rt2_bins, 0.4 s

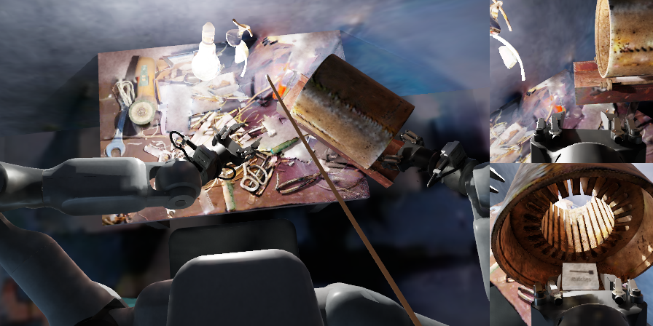R 375 -415 326, 54 47 -69, 68 -74 3, 65. L 429 -91 345, 56 -60 -58, -73 -69 0, 59. Camera 105 -43 1339, 24 -2 -97, -10 -100 0

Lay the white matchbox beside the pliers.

0 129 128 128 127 128 127 72 128 128 128 128 128 128 83
